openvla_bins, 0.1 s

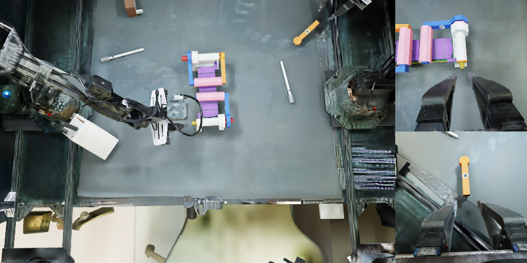R 407 -376 1043, -44 53 73, -66 -74 14, 35. L -41 -31 961, 65 10 75, 6 98 -18, 19. Camera 1039, -1 -18 -98

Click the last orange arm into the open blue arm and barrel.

125 131 132 128 128 128 145 128 128 128 128 128 128 75
